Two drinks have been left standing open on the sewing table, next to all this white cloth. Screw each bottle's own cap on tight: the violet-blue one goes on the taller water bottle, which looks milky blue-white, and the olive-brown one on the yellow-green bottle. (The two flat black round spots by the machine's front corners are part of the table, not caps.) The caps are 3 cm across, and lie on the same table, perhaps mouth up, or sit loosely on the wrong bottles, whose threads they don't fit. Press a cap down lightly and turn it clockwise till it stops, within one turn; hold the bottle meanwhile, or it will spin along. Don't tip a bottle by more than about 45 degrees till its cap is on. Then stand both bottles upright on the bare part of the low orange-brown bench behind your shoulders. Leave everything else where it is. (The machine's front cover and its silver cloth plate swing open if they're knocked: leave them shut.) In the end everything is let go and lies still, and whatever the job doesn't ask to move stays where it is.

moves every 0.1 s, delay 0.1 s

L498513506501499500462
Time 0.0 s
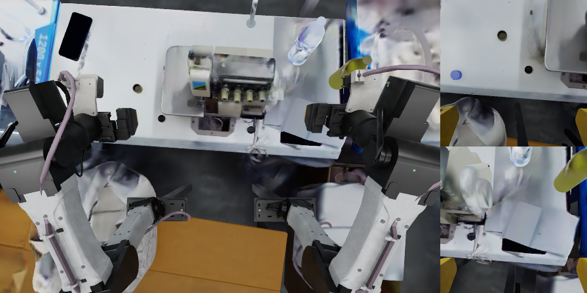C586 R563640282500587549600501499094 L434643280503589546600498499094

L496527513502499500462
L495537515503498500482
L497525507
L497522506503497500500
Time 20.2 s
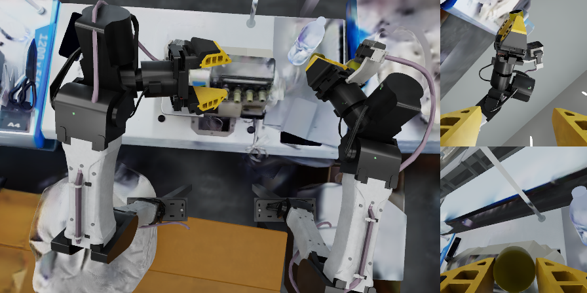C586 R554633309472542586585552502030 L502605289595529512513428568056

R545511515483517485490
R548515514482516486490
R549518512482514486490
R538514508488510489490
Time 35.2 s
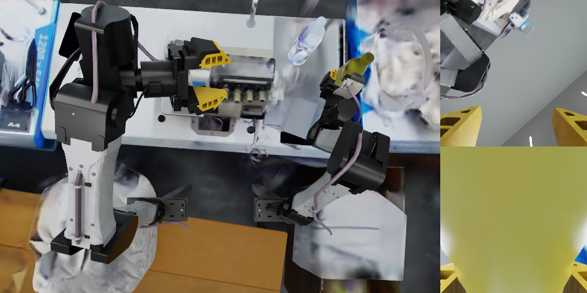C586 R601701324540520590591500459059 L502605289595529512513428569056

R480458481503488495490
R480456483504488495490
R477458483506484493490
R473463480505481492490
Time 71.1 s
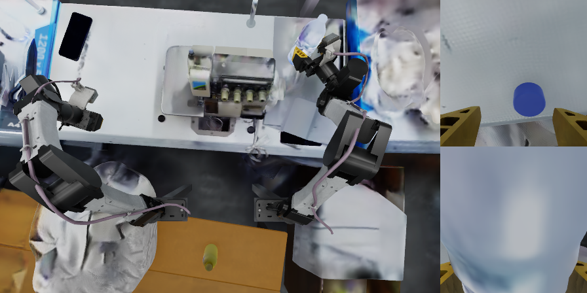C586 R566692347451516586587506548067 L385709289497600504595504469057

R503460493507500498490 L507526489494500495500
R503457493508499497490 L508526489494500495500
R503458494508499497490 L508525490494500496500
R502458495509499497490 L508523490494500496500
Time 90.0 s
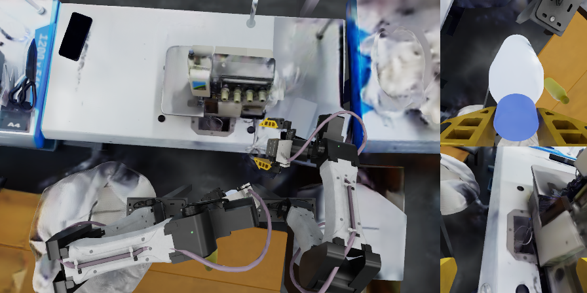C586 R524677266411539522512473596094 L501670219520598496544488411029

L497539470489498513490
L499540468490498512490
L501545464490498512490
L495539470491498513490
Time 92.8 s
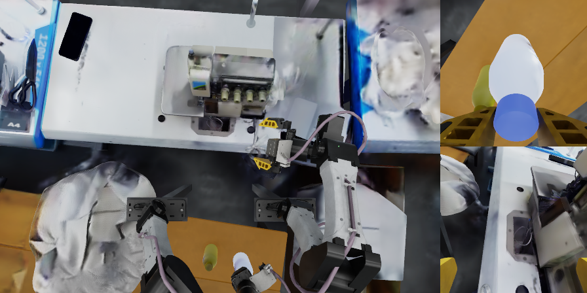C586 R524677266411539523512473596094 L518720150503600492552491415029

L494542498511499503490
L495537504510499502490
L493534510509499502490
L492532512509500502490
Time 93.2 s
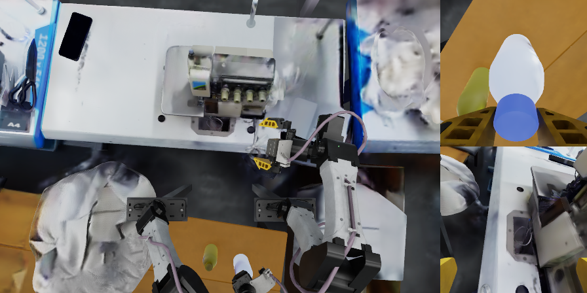C586 R524677266411539523512473596094 L519729145503600495553494415029

L491531513509500503490
L488529515510501504490
L488528516510501504490
L490526514509501503490
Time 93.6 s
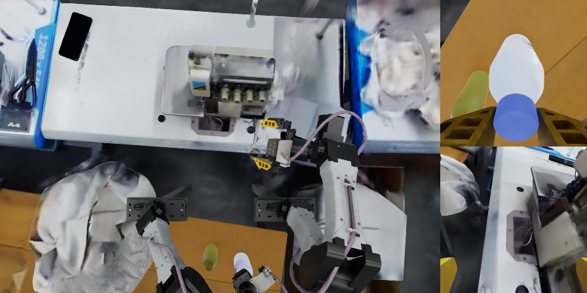C586 R524677266411539523512473596094 L519733145502600495553495416029

L490525513508501502490
L489526514508501502490
L488526515509501503490
L486527517510501504490
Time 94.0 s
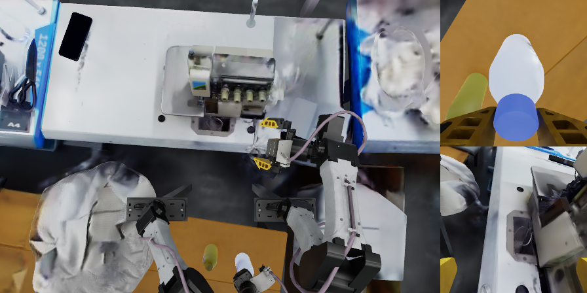C586 R524677266411539523512473596094 L520735144504600494553493416030

L484526519510501504490
L485523517509501504490
L486520517509501503490
L485520518509501504490
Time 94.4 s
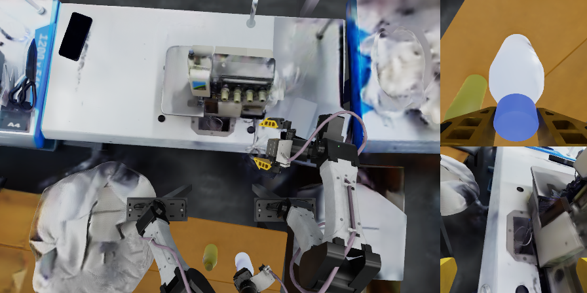C586 R524677266411539523512473596094 L520737144504600494553493416030

L485520518510501504490
L485520518510501504490
L485518517509501504490
L488512514506501503490
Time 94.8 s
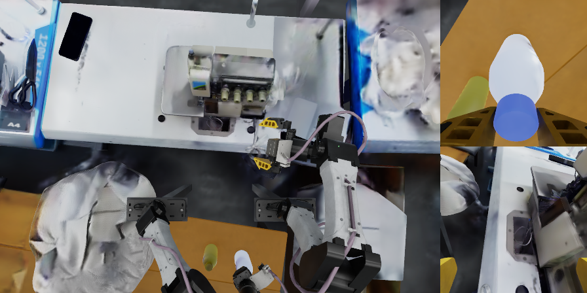C586 R524677266411539523512473596094 L519740145503600498553496415030

L492506510504500502490
L493506509504500502490
L493506509503500502490
L494505509503500502490
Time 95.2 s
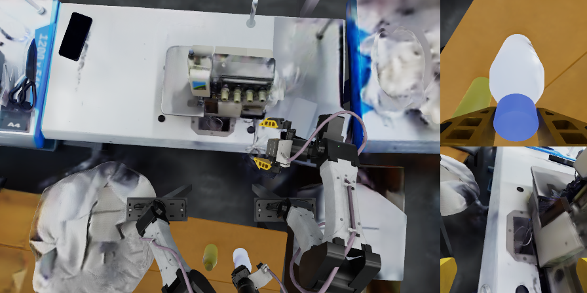C586 R524677266411539523512473596094 L518740146503600499553498415030

L494505508503500502490
L495505507503500502490
L495505507502500502490
L495505507
L496505506
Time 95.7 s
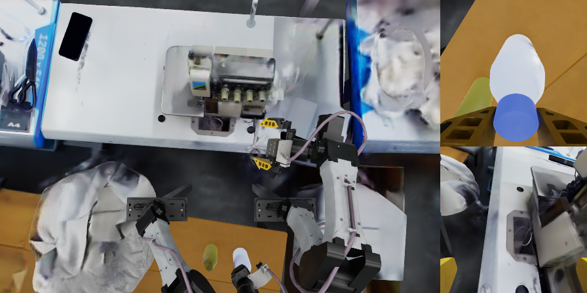C586 R524677266411539523512473596094 L518740146503600500553498415029

L497505505
L497505504
L497505504
L497505503
L497505503
L497505503
L497504503
L497504502
L497504502
L497504502
L497504502
L497504502
L497504502
L497504502
L497504502
L498501501501500501540
L499498500500500500540
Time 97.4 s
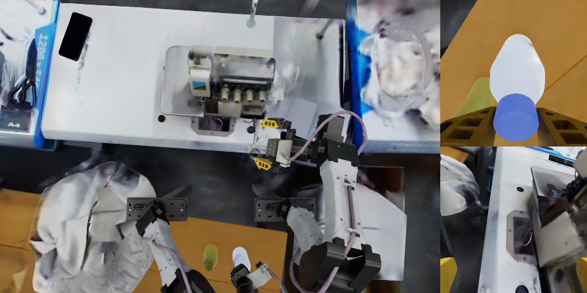C586 R524677266411539523512473596094 L517741147502600501553500415034

L502498497499500499540
L513490487495500495527
L515469484494500495521
L515449484494500495508
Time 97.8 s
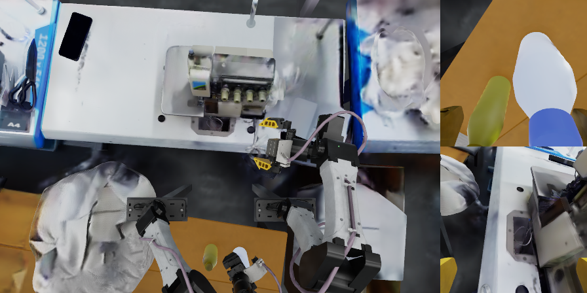C586 R524677266411539523512473596094 L513743152497600507552508415093

L518430481492500494500
L528435472488500489500
L535448466485500486500
L530443470487500488500
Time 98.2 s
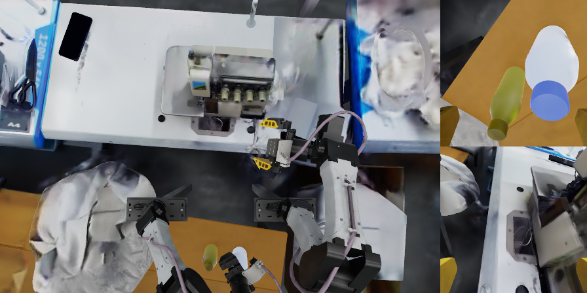C586 R524677266411539523512473596094 L510734154492599511552513416094

L524451475489500490500
L527454472487500488500
L528461471487500488500
L526466473488500489500
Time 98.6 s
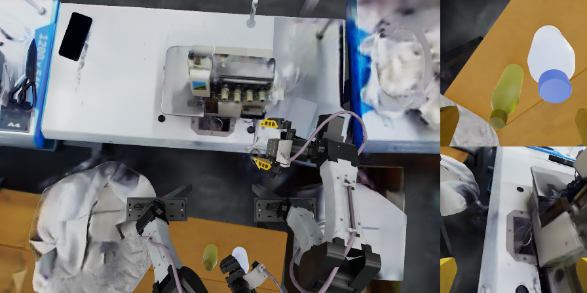C586 R524677266411539523512473596094 L511729153493599511552513416094

L525467474488500489500
L525468474488500489500
L521471478490500491500
L515480483492500494500
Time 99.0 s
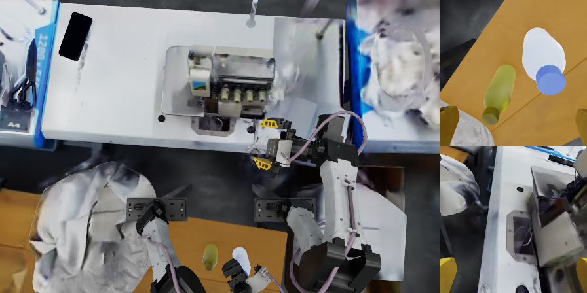C586 R524677266411539523512473596094 L514724150498600506553507415094

L506492491496500498500
L499500497
L498502498
L498502499
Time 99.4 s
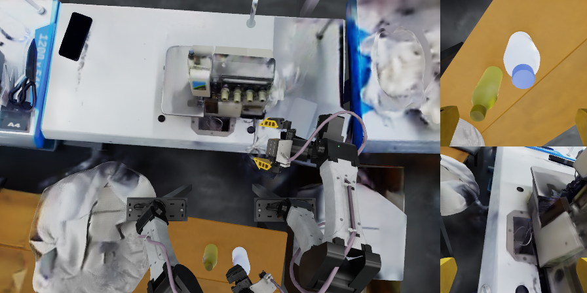C586 R524677266411539523512473596094 L517721147502600502553500415094

hold
hold
hold
hold
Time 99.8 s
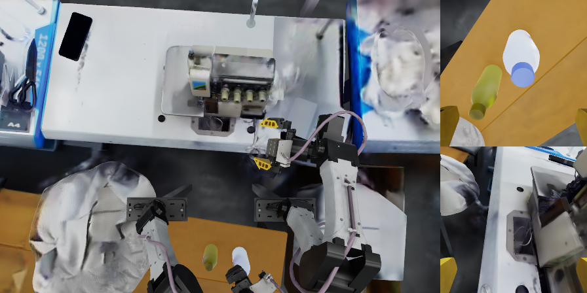C586 R524677266411539523512473596094 L517721147502600501553500415094

hold
hold
hold
hold
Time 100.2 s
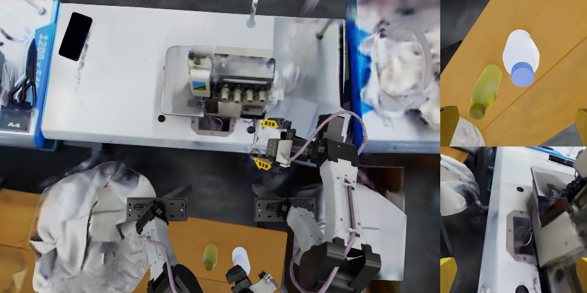C586 R524677266411539523512473596094 L517721147502600501553500415094

hold
hold
hold
hold
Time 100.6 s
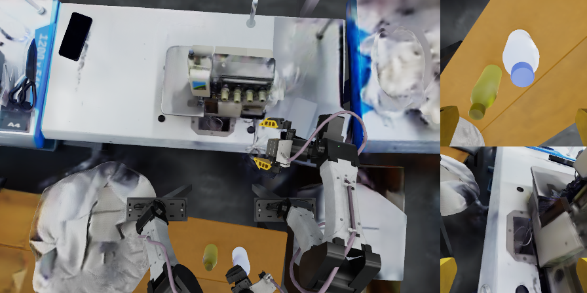C586 R524677266411539523512473596094 L517721147502600501553500415094

hold
hold
hold
hold
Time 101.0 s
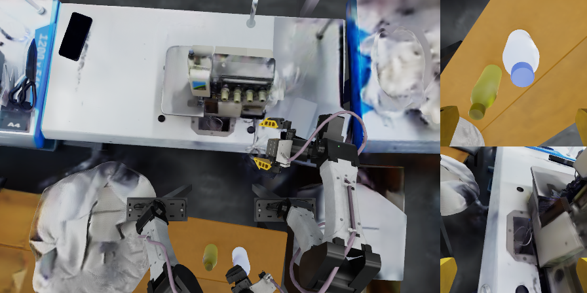C586 R524677266411539523512473596094 L517721147502600501553500415094

done
